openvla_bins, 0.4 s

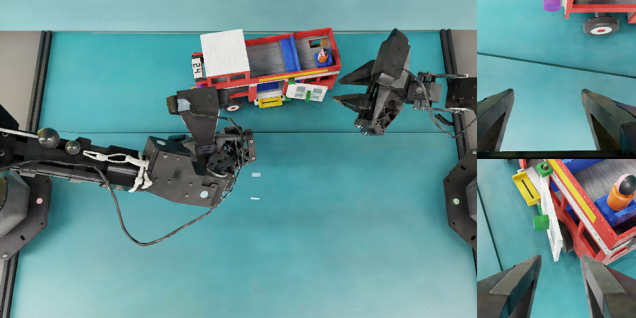R 190 -129 785, -72 -15 67, 36 -92 18, 29. L -58 -40 755, -9 -38 92, 99 -15 3, 53. Camera 809, -1 -29 -96

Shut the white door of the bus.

125 125 131 121 119 130 124 128 128 128 128 128 128 214
